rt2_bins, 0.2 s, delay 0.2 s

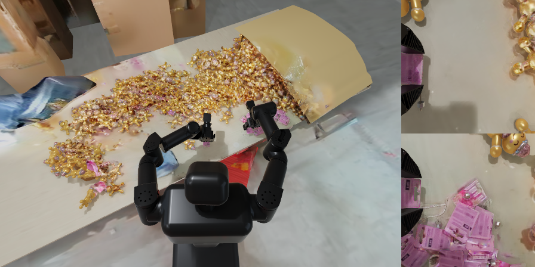R 618 -311 42, 24 6 -97, 24 -97 0, 42. L 524 -17 42, 25 -2 -97, -6 -100 0, 44. Camera -180 15 1346, 50 1 -87, -1 -100 -1

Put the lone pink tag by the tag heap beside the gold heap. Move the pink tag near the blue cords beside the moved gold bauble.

0 127 133 128 128 127 131 171 130 130 128 128 128 121 166
